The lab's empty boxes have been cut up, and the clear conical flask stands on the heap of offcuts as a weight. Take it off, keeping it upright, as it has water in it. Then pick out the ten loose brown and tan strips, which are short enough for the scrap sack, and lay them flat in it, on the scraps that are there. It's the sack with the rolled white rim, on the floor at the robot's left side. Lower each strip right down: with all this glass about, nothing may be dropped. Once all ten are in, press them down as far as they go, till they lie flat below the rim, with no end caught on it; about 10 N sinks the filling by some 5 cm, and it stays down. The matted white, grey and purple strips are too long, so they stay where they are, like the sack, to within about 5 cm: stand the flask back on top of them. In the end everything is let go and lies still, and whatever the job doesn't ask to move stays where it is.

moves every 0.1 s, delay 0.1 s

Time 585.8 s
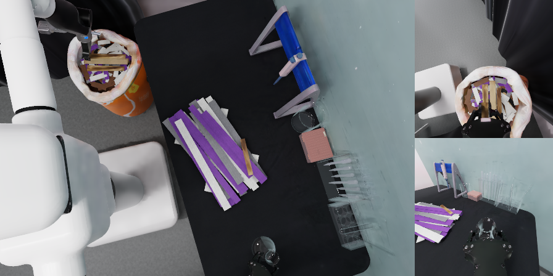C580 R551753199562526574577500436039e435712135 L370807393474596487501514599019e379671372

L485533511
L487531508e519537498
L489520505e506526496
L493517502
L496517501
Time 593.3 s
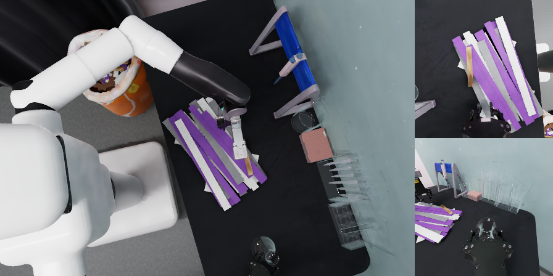C580 R551753199562526574577500436039e435712135 L521772306501599489402498480027e452684348

L519506485e517495476
L517504492
L514503492
L508503494
L506504495
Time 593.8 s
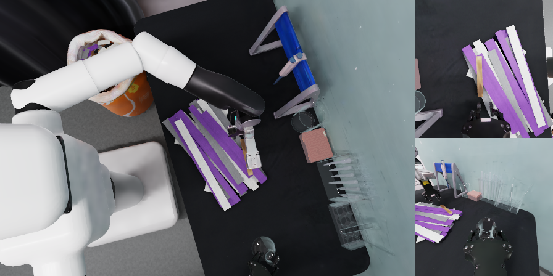C580 R551753199562526574577500436039e435712135 L529773300501599489402498479027e460683337

L505505496
L505505496e506495491
L505504497e505494491
L507502500
L507502497
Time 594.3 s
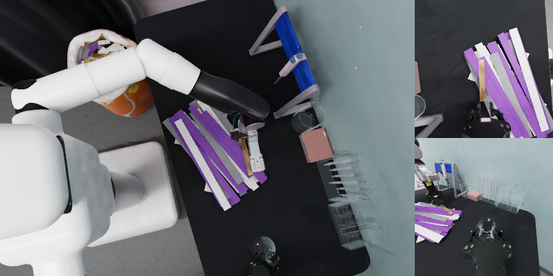C580 R551753199562526574577500436039e435712135 L532775298500599488402498479027e463683332

L504502498
L500503499
L499503501
L499502501
hold
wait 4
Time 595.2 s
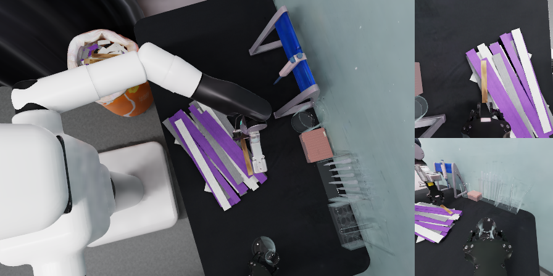C580 R551753199562526574577500436039e435712135 L533775297500599489402498479027e464683330

hold
L500506499
L500511499
L499512499
L500509499
L500506499
L500506499
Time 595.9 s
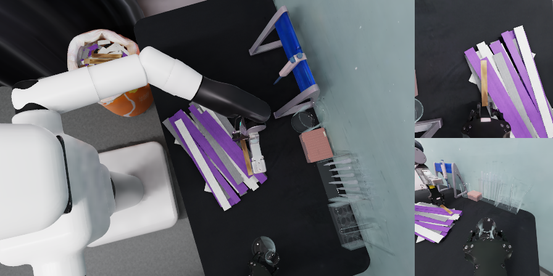C580 R551753199562526574577500436039e435712135 L533779297500599488402498479027e464686328

L500507500
L500506500
L500504499
L501503499
L501503500500500499495e502496498
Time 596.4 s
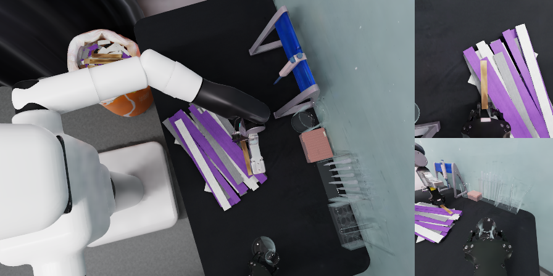C580 R551753199562526574577500436039e435712135 L533782296500599488402497479027e464687327

L501502501500500499495e502495499
L501499503501500500495
L501498500500500500495
L501498499500500500495
L501499500500500500495
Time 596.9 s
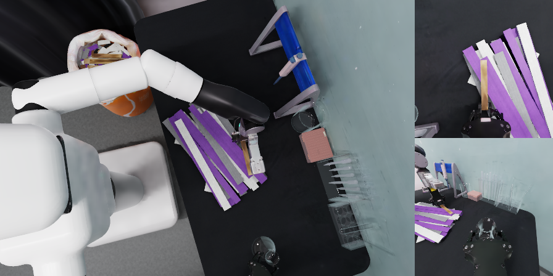C580 R551753199562526574577500436039e435712135 L533783296500599488402498479020e464686326

L501499500500500500495
L500499500500500500495
L500500500500500500495
L500500500500500500495
L500500500500500500508
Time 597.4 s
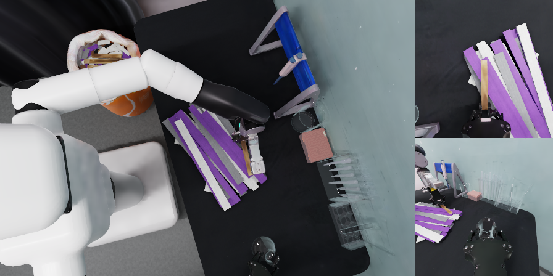C580 R551753199562526574577500436039e435712135 L533783296500599488402498479017e464686327

hold
L492489506
L483478512500502500500
L481471518
L489481511
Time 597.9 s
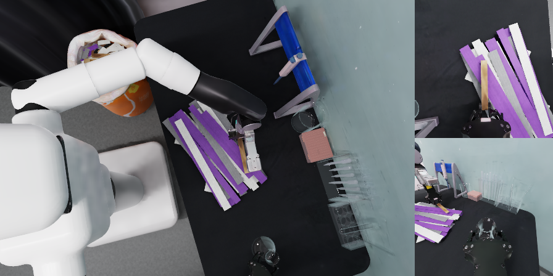C580 R551753199562526574577500436039e435712135 L529778299500599488402497480017e462682334

L485489512500506499500
L475493516500511499500
L471492523500512500500
L470493523500511500500
L470495522500511500500e480482526
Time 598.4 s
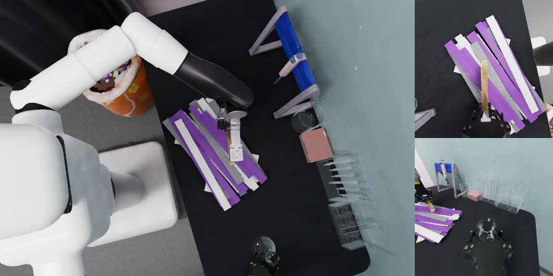C580 R551753199562526574577500436039e435712135 L518772307499599488400498495017e454675347

L470496523500512500500e479483524
L470497524500512499500
L469498523500511499500
L469499522500511500500
L470499521500512500500
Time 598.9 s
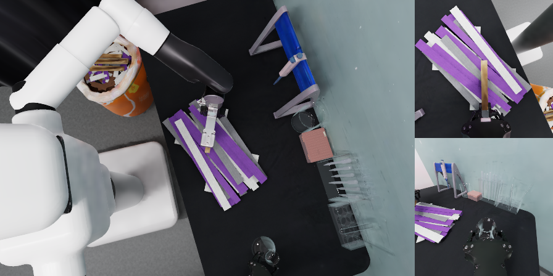C580 R551753199562526574577500436039e435712135 L502771317497599488401499516017e443669359

L469500522500512500500
L468501522500511500500
L469502522500511500500
L469502521499512500500e475491513
L469502521499511500500e474492512
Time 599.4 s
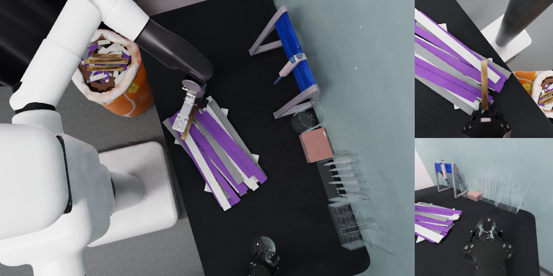C580 R551753199562526574577500436039e435712135 L487772328494599489407499537017e430667367

L470502523500511500500
L470503521500511500500
L469503520500511500500
R499493503 L469503520499511500500
R498485506 L469504521499511500500
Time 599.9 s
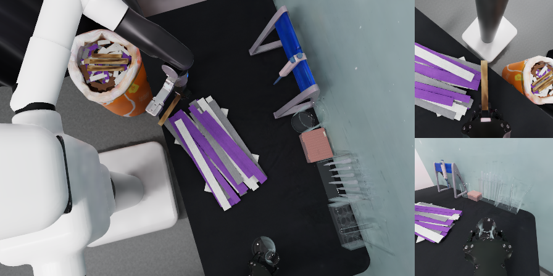C580 R551753199562526574577500436039e435711134 L472773339492599491417499556017e417665372

R498480507 L470504521500511500500e463510507
R495483512500499500490 L470505520500511500500e463511506
R493487517500497500490 L469506519499511500500
R491489519500496500490 L468506519499511500500
R492491520499496500490 L468506519499511500500
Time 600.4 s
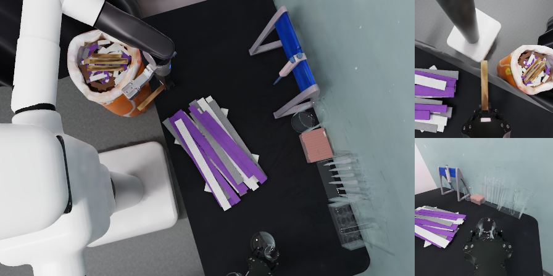C580 R548745205560526575578501437039e435709133 L457776349490599493431499573017e400668375

R492492522500496500490 L469507519499510500500
R492494522500495500490 L470507520499510500500
R492495522500495499490 L469507520499511501500
R491496523500495499490 L469508520500511501500
R491496524500495500490 L469509519500510500500
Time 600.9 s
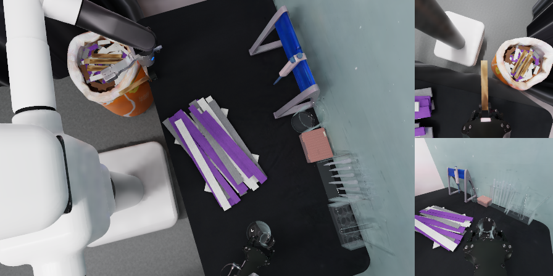C580 R544743215555526580583500443039e436709133 L442779360489599494448499586017e385670374

R492497524500495500490 L468510519499510500500
R492497524501495500490 L468510519499511501500
R491498524501495500490 L468510520500511501500
R491498524500495500490 L469511519499510501500
R491498524500495500490 L468512519499510501500e488492496
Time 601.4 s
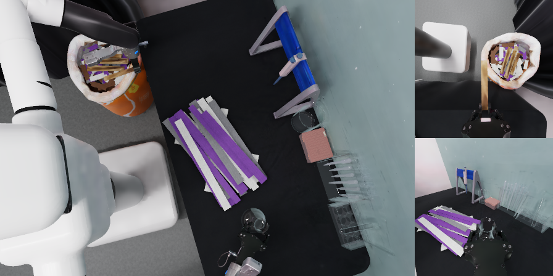C580 R540742226548527584587500450039e438712135 L427784370488599496468500595017e373671371

R491498524501495499490 L468512520500510501500e492489497
R491499524501495499490 L466513520500511502500
R491500524501495500490 L466515519500511502500
R491499524500495500490 L469515520500511501500
R491500524500495500490 L469517519499509501500
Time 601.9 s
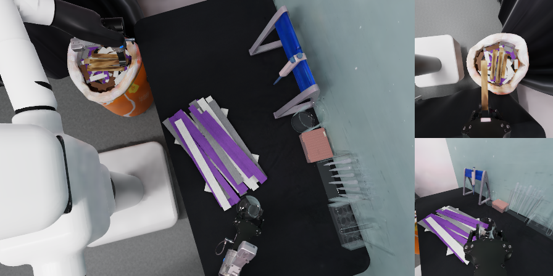C580 R536743237541526587591500458039e441715138 L413790380487599499489500599017e369668369

R491500524501495500490 L469518519500507501500
R491501524501495500490 L470518519500508501500
R492501524500496500490 L472521517500505501500
R492501524500496500490 L473524518
R491501524501495500490 L474524517
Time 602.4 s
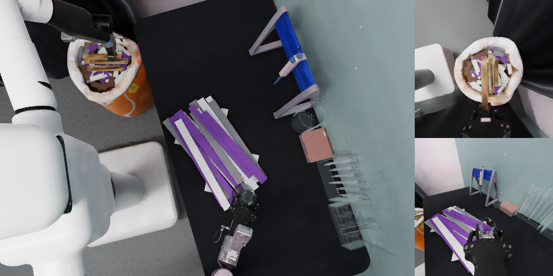C580 R531744249534527590594500465039e444719143 L400800389488599500500500600017e372668370

R491501523501495500490 L478527516
R492502523500495500490 L481530514e536514510
R492502523500495500490 L482531513
R493502521501497500490 L484532509
R494502518 L489529505
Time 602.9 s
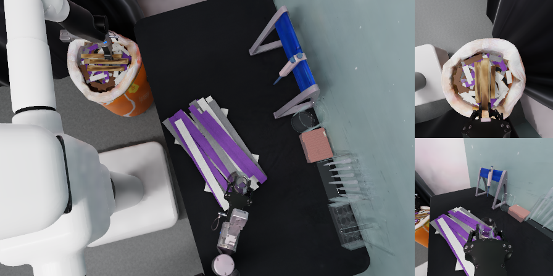C580 R527745259526526593596500473039e448722148 L392814396488599500499500600017e385674374

R495502514 L493525503e515524499
R495501512500499500490 L494520502e506521497
R496500510 L494516501
R497500507 L496511500
R498500506 L499509500
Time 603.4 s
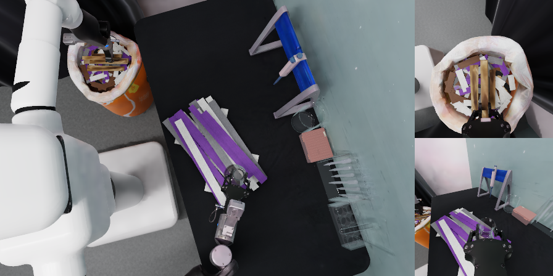C580 R525746265525526593596500474039e448724151 L390824398487599500500500600017e393684374

R498500507 L500509500
R497500507 L500509499
R497500507 L499508499
R497501506 L499508499
R498501506 L500507499
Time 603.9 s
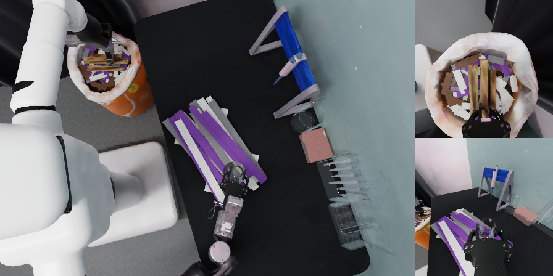C580 R524747268525526593596500474039e449725152 L390828398487599500500500600017e396688373

R499500504 L500504499
R499499502 L500502499
hold
hold
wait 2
L501500499500500500514
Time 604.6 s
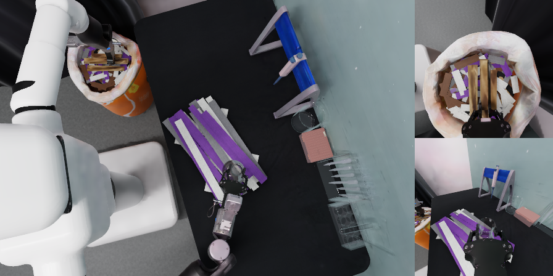C580 R523747269525526593596500474039e449726152 L389829398486599500500500600017e396689372

R500500501 L500500500500500500507
R500503501 L500494500
R500506501 L500488500
R500507500 L492493501500501492475
R500506500 L485501501500502484475
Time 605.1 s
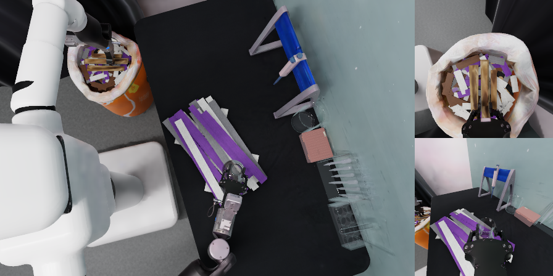C580 R523748269525526593596500474039e449726153 L390827398490599500501500600020e395688373

R500504500 L478508501500501492486
R499503501 L483512501
R499502501 L498518499
L500520498
R500501500500500500531 L499519499
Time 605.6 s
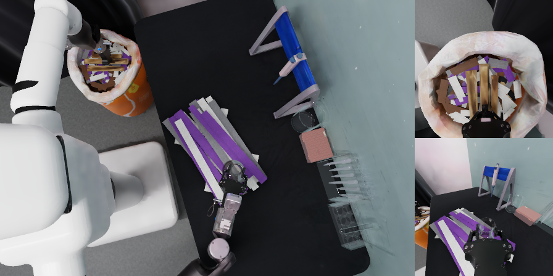C580 R523749269526526593596500473039e448726153 L386833398500600500502500600000e394692371

R500501500500499500531 L499516500
R500501500500499500528 L499513500
R500502499500500500510 L499509500
L499508500
L499508500
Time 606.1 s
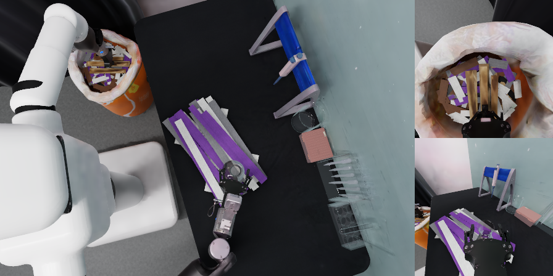C580 R523749269525525593597500474069e449726153 L386839398500600500502500600000e396700368

L499508500
L499508500
L499508500
L499505500
L499502501
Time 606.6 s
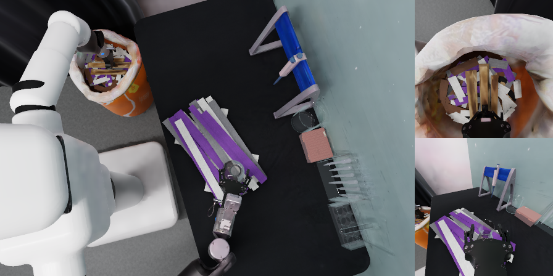C580 R523749269525525593597500474069e448726153 L386842398500600500502500600000e396705366

hold
hold
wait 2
L499501500
L499502500
L499503500
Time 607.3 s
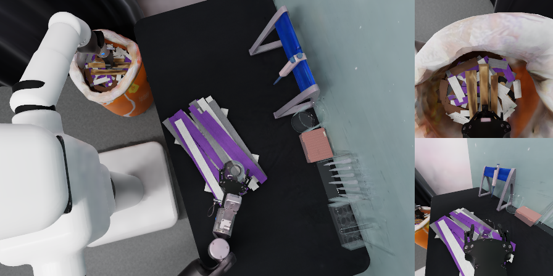C580 R523749269525525593597500474069e448726153 L386843398500600500502500600000e396705366

L499503500
L499502500
L499502500
L499502500
L499503500
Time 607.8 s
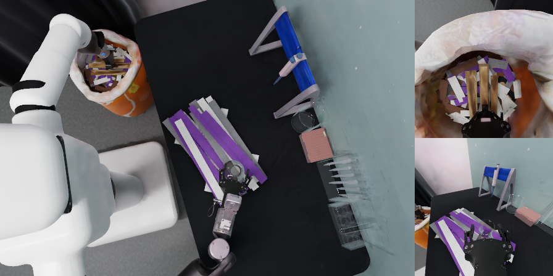C580 R523749269525525593597500474069e448726153 L386844398500600500502500600000e396707365

L499503500
L499503500
L499502500
L499502500
L499503500
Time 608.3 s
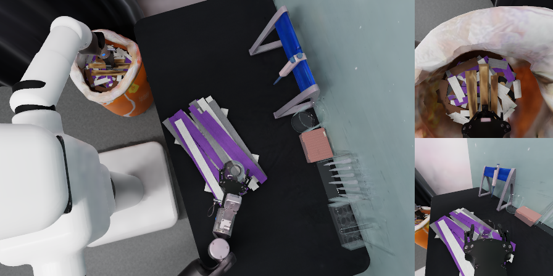C580 R523749269525525593597500474069e448726153 L386845398500600500502500600000e396708364

L499503500
L499503500
L500500500
hold
hold
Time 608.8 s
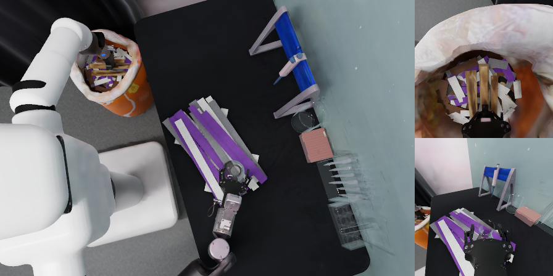C580 R523749269525525593597500474069e448726153 L386845398500600500502500600000e396709364

L500498500
L500498500
hold
R498498494 L499484500
R497497488 L499469501
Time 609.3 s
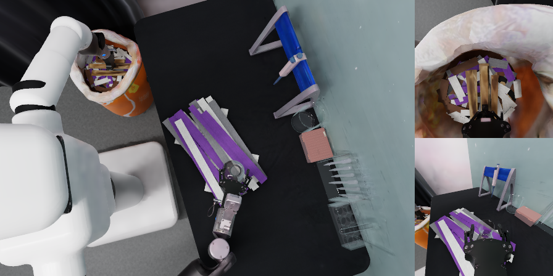C580 R523749269525526593597500474069e448726153 L386844397500600500502500600000e396706365

R496495484 L501460503
R495495481 L503461502
R494494478 L503461501
R494494477 L502461502
R494494477 L503461501
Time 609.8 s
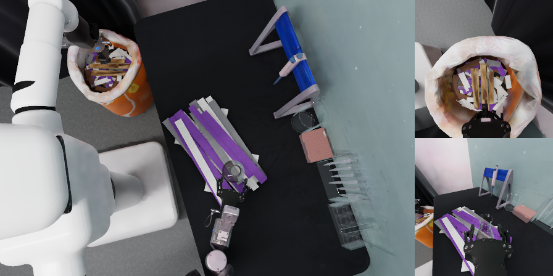C580 R521747260525525593597500474069e445722146 L385826398499600500503500600000e391686373

R493495478 L503463501
R494496480 L505467501
R495497486 L504476501
R497497489 L504481501
R497497492 L502482500
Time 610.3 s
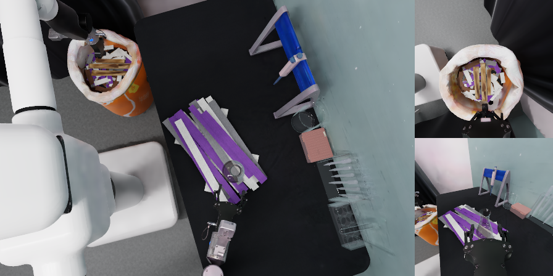C580 R518745251525525593597500474069e441716140 L385811398499600500502500600000e380670373

R498498493 L502484501
R498498494 L502487501
R498498495 L502490500
R499498496 L501491500
R499498497 L501492500
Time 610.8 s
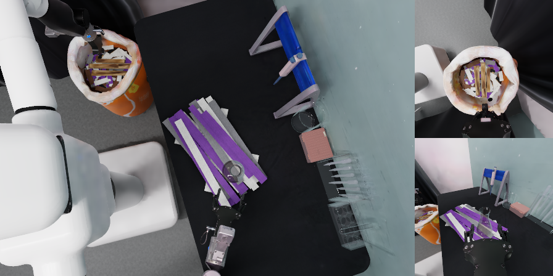C580 R518744248525526593597500474069e440714137 L385804398499600500502500600000e375665371

R499498497 L501492501
R498498497 L501492500e499493499
R499498497 L501493500e501494500
R499498499 L499497499
L498499500
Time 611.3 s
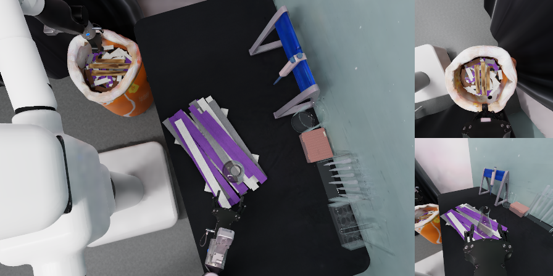C580 R517744247525526593597500474069e439713136 L386801398500600500502500600000e373662370

hold
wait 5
L500500500499500500540
L500500500499500500540
L500500501500500500540
L500501500500500500540
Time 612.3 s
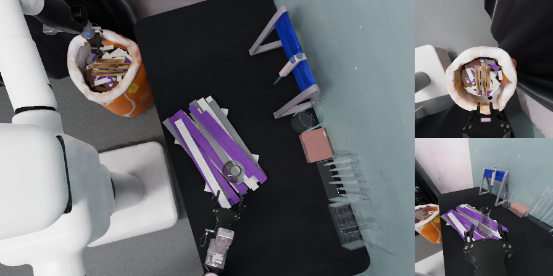C580 R517743247525525593597500474069e439713136 L386801398500600500502500600033e373662370

L500500500500500500529
L500500499500500500517
L500500500500500500505
hold
hold
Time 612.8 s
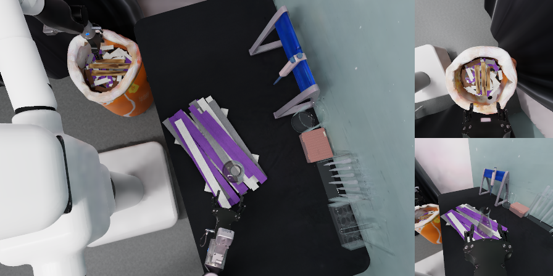C580 R517743247525525593597500474069e439713136 L386801398500600500502500600069e373662370

hold
hold
hold
hold
hold
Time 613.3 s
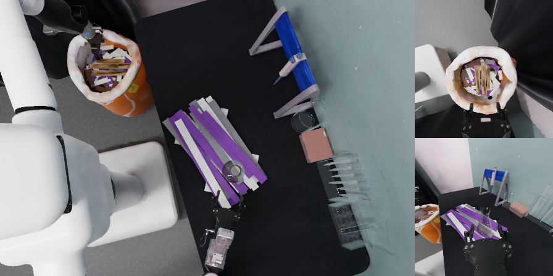C580 R517743247525525593597500474069e439713136 L386801398500600500502500600069e373662370

hold
hold
hold
hold
hold
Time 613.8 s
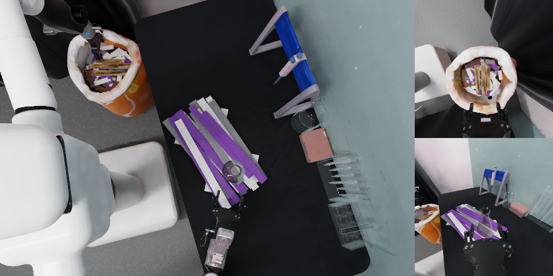C580 R517743247525526593597500474069e439713136 L386801398500600500502500600069e373662370

done
